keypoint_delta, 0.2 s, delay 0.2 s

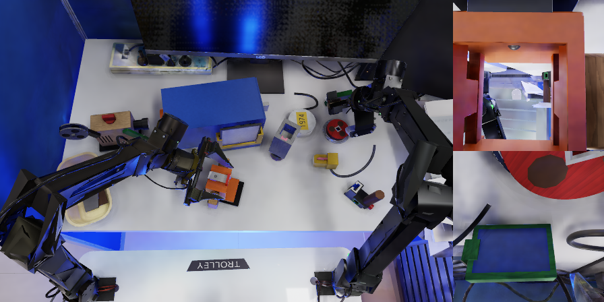R 350 796 483, -15 82 55, -97 -1 -25, 86. L 15 765 224, 84 49 -23, 26 0 96, 79. Camera 856, 2 93 37, 100 -3 0

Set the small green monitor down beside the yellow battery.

R499510509463499491540501512 L500500501500500508500502499
